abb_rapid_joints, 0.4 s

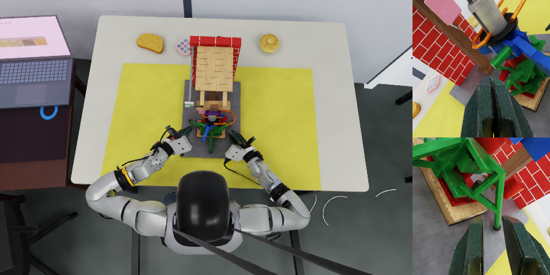R joints -9 -55 31 -18 0 2 -6, 308 -106 56, 83 52 -22, 50 -50 71, 16. L joints -37 70 -41 -42 -34 25 8, 300 46 142, 72 -64 -26, -65 -49 -59, 0. Camera -5 0 1024, 30 -1 -96, 0 -100 1
T_ROB_R: MoveAbsJ [-9.1,-55.0,31.0,-17.7,-0.1,1.6,-6.3], vmax, fine, tool0;
T_ROB_R: g_MoveTo 16.1;
T_ROB_L: MoveAbsJ [-37.3,70.4,-40.9,-41.7,-33.6,24.6,8.3], vmax, fine, tool0;
T_ROB_L: g_MoveTo 0.0;

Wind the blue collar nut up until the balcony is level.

T_ROB_R: MoveAbsJ [0.9,-61.9,25.9,-23.8,1.3,-3.7,-10.3], vmax, fine, tool0;
T_ROB_R: g_MoveTo 17.0;
T_ROB_L: MoveAbsJ [-36.3,73.2,-34.3,-36.7,-48.7,19.0,-6.5], vmax, fine, tool0;
